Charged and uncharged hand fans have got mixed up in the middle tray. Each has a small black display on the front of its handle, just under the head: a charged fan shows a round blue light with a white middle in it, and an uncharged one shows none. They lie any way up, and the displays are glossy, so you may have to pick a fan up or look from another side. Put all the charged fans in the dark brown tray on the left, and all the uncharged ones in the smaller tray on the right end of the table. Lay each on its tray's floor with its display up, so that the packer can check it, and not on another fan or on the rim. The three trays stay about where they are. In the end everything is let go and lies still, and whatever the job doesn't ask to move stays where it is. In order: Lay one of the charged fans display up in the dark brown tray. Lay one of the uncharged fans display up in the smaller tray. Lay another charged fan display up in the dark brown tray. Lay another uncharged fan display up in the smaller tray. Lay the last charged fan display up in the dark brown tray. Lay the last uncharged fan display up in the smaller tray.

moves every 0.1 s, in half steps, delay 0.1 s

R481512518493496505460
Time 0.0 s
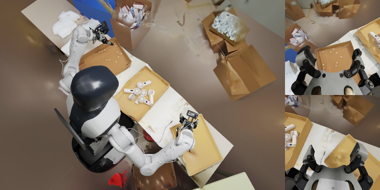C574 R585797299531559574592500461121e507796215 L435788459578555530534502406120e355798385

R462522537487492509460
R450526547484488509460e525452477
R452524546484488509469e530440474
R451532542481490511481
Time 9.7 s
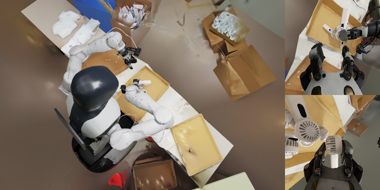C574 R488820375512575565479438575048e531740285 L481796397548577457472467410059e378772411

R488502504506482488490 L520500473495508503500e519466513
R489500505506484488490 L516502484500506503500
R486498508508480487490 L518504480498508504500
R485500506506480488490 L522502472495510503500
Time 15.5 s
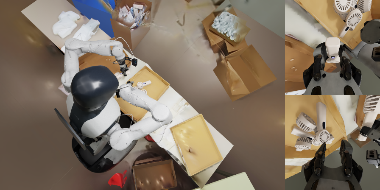C574 R476820365507588547470457585047e528735290 L462821392517590460502459409035e374756414

R489508498478516511500 L432512518509486520490
R486510498480516509500 L431512517509488520490
R487510499480516509500 L429512518508488521490e469476495
R486510498478514511500 L431512520508486521490e471474494
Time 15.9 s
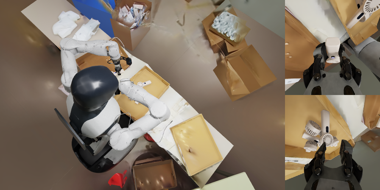C574 R473822364505595530485471595047e524734295 L446823396505594467519467408035e366753413

R489510498478516511500 L431512520508486521490
R489510498478516511500 L431512520508486521490
R487510499477516509500 L431512520508486521490
R489512498477516509500 L432512518508488521490
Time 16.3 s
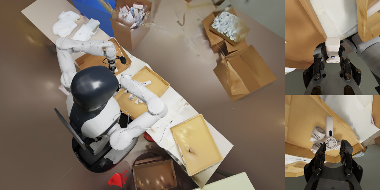C574 R471824363500599514498486599047e521735300 L432825400493596472534476409035e360749412

R488514496478514511500e485516523 L431512517508488521490
R490514497478516511500e486518522 L431510517508486521490
R488512496480516509500 L435510519509486520490
R489508498483512507500 L446508516507490517490
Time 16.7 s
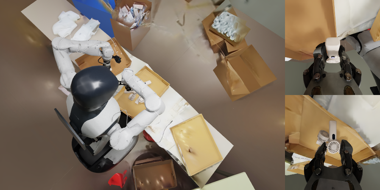C574 R469827363495600500508501600047e518737304 L419827403482595476544486411035e356747410

R492508499486508508500 L456506511505492514490
R494506499492506503500 L476502507503496508490
R499502498 L480502507503498505490
R496500498 L477504506505496507490
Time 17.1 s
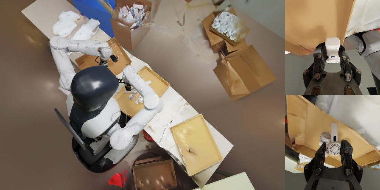C574 R468828363490599491515511598047e515738307 L411829405475594478551494414035e354743409

L477504506503496508490
L482502505502498506490
L485502506501496504490
L485502506501496504490
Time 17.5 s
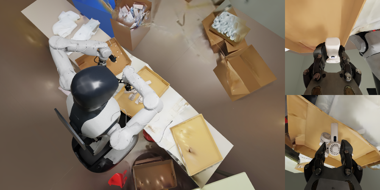C574 R468828363490599491515511598047e515738307 L407829406471594479553498415035e353741409

L485504506502496506490
L485504506503498505490
L489502505
L494500502
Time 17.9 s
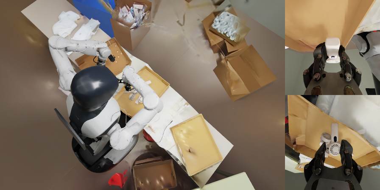C574 R468828362490599490515511598047e515738307 L404830407469593480555500416035e353740408

Le506490501
Le506490501
hold
hold
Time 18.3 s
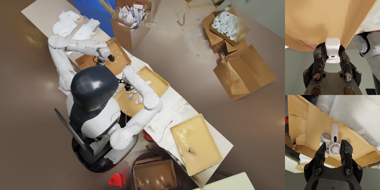C574 R468828362490599490515511598047e515738307 L404830407469593480555501416035e353739408

hold
R500506500501498502500 L498506501
R500512500 L497512502
R504514499 L494514502
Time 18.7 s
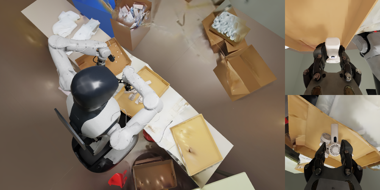C574 R467829362490599491515511598047e515738307 L404830408469593481554501416035e353739408

R504514499501498502500 L491516501
R503514500 L492516503e507486503
R503516500503498500500 L492516503e508484501
R503516500 L493512507502498499490
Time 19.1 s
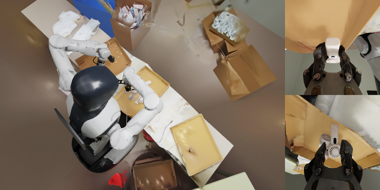C574 R468831363489599491513510599047e516740307 L403833407469593480554500416035e354738409

R503514498501500502500 L495512506
R502512499502498503500 L495512503e506490501
R503514500 L494514502e512486504
R502514499 L493512505
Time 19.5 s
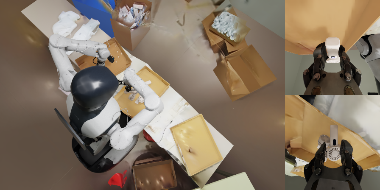C574 R468834363488599493513509599047e517743307 L402836408470593480555500417035e354737409

R502516499 L496512505
R502516499 L497514502
R502514499503498500500 L494516502
R503514500 L493516500
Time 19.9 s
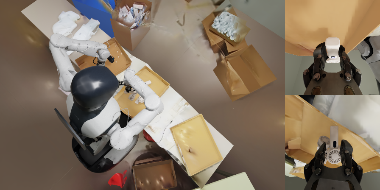C574 R468837362487599493512509599047e517745307 L402838409471594481555500417035e356736409

R502516499 L494516502e511488502
R502516499 L494516502500500500490e512486504
R503514500503500500500 L495512506
R503512500 L497512502
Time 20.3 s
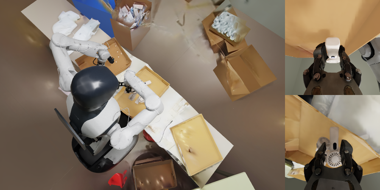C574 R467840362487599494511508599047e517746307 L401841409471594481555500417035e358735410

R502514499 L498514501
R502514499 L497516500
R502514499 L497516500
R503514500 L497514500
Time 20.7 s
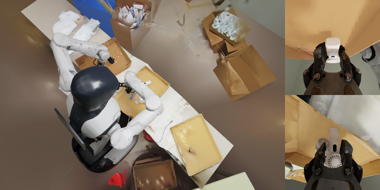C574 R467842362487599494511507599047e518748306 L401843409471594481555500417035e359735410

R501516502 L497514500
R501516502 L498516501
R500514500 L498516501
R500510500 L498510501
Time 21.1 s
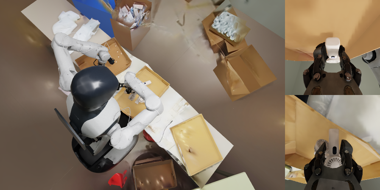C574 R468845362487599495511507599047e518750307 L401847409471594481555500417035e361736411

R500510500 L498510501
R501514502 L498514501
R503516500 L497516500
R502514499 L499514498
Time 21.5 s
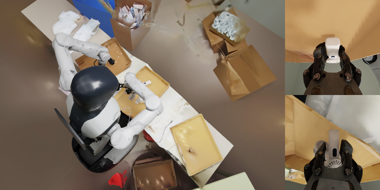C574 R467847362487599495511507599047e517751307 L400849409471594481555500417035e362737412

R500508500 L500508500
hold
hold
hold
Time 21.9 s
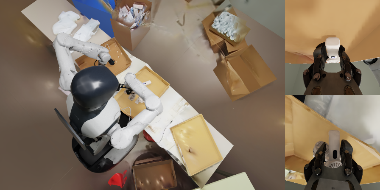C574 R467848361487599494511507599047e517752307 L400850409471594481555500417035e363737412

R501500502500498500470 L498500501502500499522
R501500502500500500470 L500500500502500499522
R500500500500500500481 L500500500500500500517
R500500500500500500481
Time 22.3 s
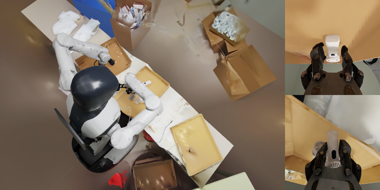C574 R468848362487599495511507599037e517752307 L401850409471594481555500417053e362737412

R500500500500500500481
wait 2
R506474498 L497482500
R512450496 L497462500
R515418497 L504442502
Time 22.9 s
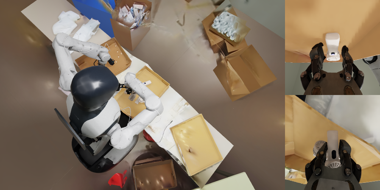C574 R468845361487599494511507599037e518750306 L400848409470593480555500417055e361737411

R514400495 L508428501
R528392485 L523422494
R544394472e535444441 L532422487
R532436483e526474460 L526454492
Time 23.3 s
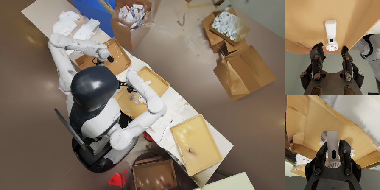C574 R473827358487599494511508599037e521739301 L402834408470593480555500417055e356734409

R508476497 L512486499
R498496497
hold
hold
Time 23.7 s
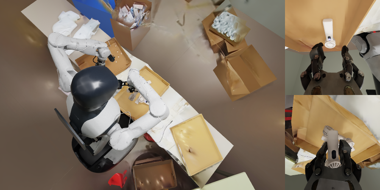C574 R476821357487599495511507599037e524736296 L404830407471594481555500416055e355732408

hold
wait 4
R523504484504514499490 L521500485501506494500
R547506469508528497490 L542500470503512490500
R562508463509534496490 L550500463503516490500
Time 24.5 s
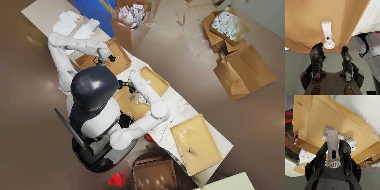C574 R478821355487599497518505598037e526736292 L407830405473595483553500415055e357732409

R561508462509534496490 L548502461501516492500
R561508462509534496490 L548502461501516492500
R561508462509534496490 L550502463501516492500e549480510
R561508462508534497490e527522420 L550502463501516492500e550482509
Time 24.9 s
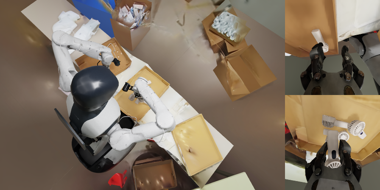C574 R490822347490599507543498590037e533736277 L418830398478597487544498410055e364730411

R560508460508534497490e522526421 L548500464504518492500
R557508462510534498490 L550500460503518490500
R558508461509534496490 L550502460501516492500
R560508460509534496490 L548502461501516492500
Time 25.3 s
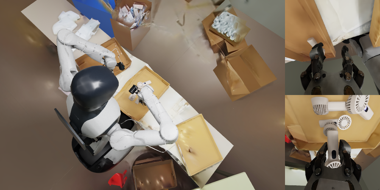C574 R501823340494599515561492579037e537740263 L427830392483598491534498406055e372727412

R561508462509534496490 L548502461501516492500
R559508463509534496490 L550502460501516492500
R559508463509534496490 L550502460503516490500e547514504
R558508461508534497490 L550502460503516490500e547516504
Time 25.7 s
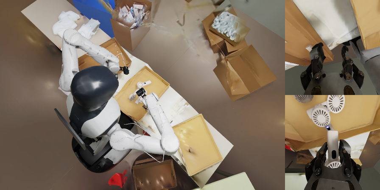C574 R514825333501598522579485560037e538742248 L438830384489599495524497403055e382726413

R560508460508536497490e486530429 L549502458501516492500
R561508462509536496490e483532431 L550502460501516492500
R558508461510534498490 L551502461501516492500
R558508461510534498490 L551502461503516490500
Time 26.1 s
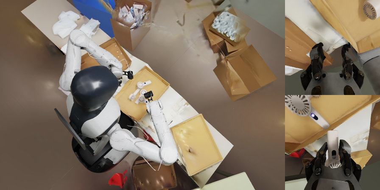C574 R527826324511596527592480534037e535748232 L449830376496600498511499401055e393728412

R560510460509536496490 L551502461503516490500
R558510461509534496490 L551502461501516492500
R558508461508534497490 L554502462503516490500e547520491
R560508460508536497490 L554502462503516490500e546522489
